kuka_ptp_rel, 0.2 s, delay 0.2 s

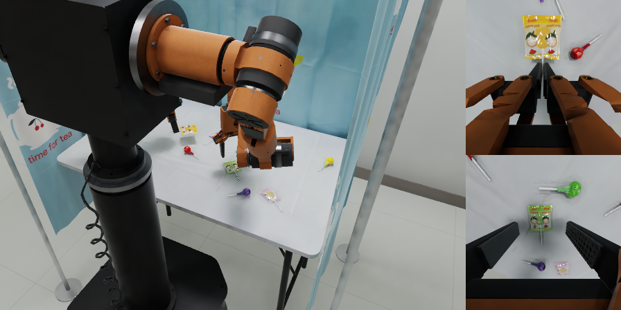R joints 130 -98 -110 -70 7 110 -22, 415 -123 64, 0 0 -100, 70 -71 1, 73. L joints -106 -94 138 -95 -10 99 1, 455 138 65, 11 -13 -99, -78 -63 0, 2. Camera -544 -562 902, 71 33 -63, 43 -90 1

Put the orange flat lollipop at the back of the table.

L: PTP_REL {A1 -2.20, A2 -1.84, A3 -5.46, A4 5.43, A5 3.09, A6 -1.31, A7 -8.72}
L: GRIP(0.0)
